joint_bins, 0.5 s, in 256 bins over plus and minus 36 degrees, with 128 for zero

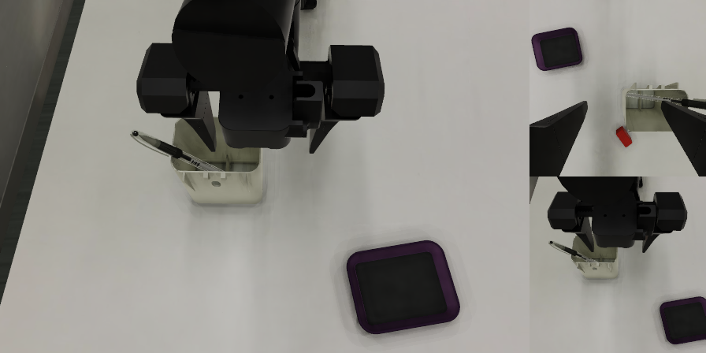R joints -11 79 66 -58 -1 -6, 292 -51 139, 31 -3 -95, -8 -100 1, 86. Camera 479 -47 529, -36 -1 -93, 5 100 -3

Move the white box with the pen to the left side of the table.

127 128 128 127 127 127 255
